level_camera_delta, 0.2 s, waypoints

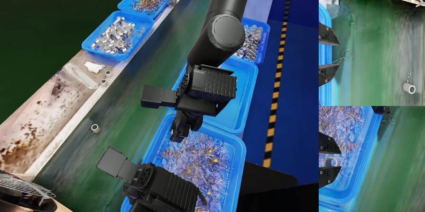R 49 500 207, -19 98 -1, 9 3 100, 24. L -81 541 71, -40 90 19, 42 0 91, 38. Camera 596, 0 85 52, 100 0 0

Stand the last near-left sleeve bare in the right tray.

R529500523501493500490 L484504506499500499501
